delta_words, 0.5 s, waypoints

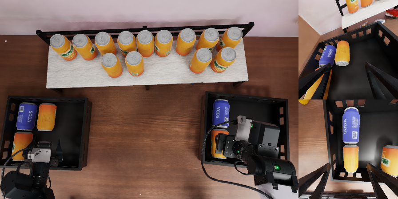R 273 710 -10, -4 96 27, 99 8 -12, 85. L -394 746 -9, -11 45 89, 94 33 -5, 78. Camera 849, -1 98 19, 100 1 0

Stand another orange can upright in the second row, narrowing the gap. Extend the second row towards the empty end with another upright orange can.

R right 7 down 19 near 20 tipnear 6 ccw 2 tipleft 1 open 1 L left 29 down 24 near 1 tipnear 3 ccw 2 tipleft 4 open 1
